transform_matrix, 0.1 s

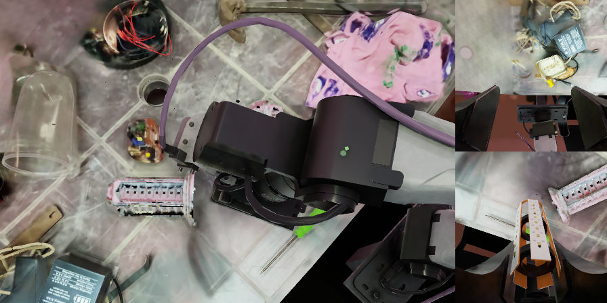R 196 -118 126, 27 12 -96, 45 -89 1, 36. L 271 267 309, 49 -1 -87, -1 -100 1, 87. Camera 151 8 743, 19 -20 -96, -71 -71 0
right matrix: 0.850 0.452 0.270 0.196 0.436 -0.892 0.121 -0.118 0.295 0.015 -0.955 0.126; gripper: 0.036
left matrix: 0.872 -0.013 0.489 0.271 -0.007 -1.000 -0.013 0.267 0.489 0.008 -0.872 0.309; gripper: 0.087

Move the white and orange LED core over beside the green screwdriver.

right matrix: 0.851 0.435 0.294 0.189 0.411 -0.901 0.140 -0.114 0.326 0.002 -0.945 0.115; gripper: 0.000
